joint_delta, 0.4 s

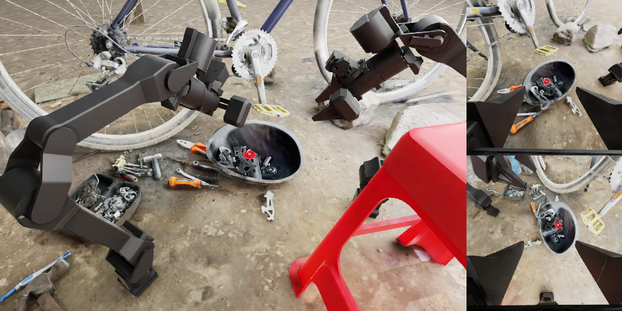R joints 1 48 76 -75 1 1, 118 -169 309, 41 53 -74, 79 -61 0, 86. L joints 0 70 74 -44 -1 -1, 208 41 291, 46 -61 -65, -80 -60 0, 86. Camera -340 211 632, 72 -25 -65, -33 -94 0

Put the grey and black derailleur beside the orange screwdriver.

R500499500501499500501 L506530521480504477501
